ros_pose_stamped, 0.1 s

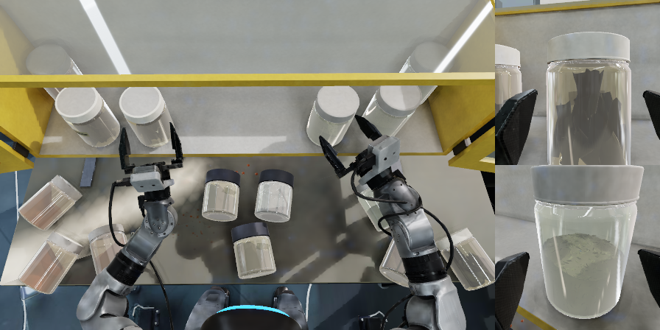R 425 -154 251, 82 57 6, 57 -82 1, 81. L 395 217 261, 87 17 47, 20 -98 -1, 81. Camera 90 7 805, 41 3 -91, 6 -100 0
right_pose: {position: {x: 0.4249, y: -0.1544, z: 0.2515}, orientation: {x: -0.652, y: -0.208, z: -0.698, w: 0.212}}
right_gripper: {position: 0.0812}
left_pose: {position: {x: 0.3952, y: 0.2173, z: 0.2614}, orientation: {x: -0.514, y: -0.047, z: -0.852, w: 0.092}}
left_gripper: {position: 0.0815}

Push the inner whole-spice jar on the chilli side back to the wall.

right_pose: {position: {x: 0.4174, y: -0.1589, z: 0.2555}, orientation: {x: -0.650, y: -0.201, z: -0.700, w: 0.216}}
right_gripper: {position: 0.0820}
left_pose: {position: {x: 0.3859, y: 0.2151, z: 0.2648}, orientation: {x: -0.509, y: -0.049, z: -0.854, w: 0.094}}
left_gripper: {position: 0.0820}
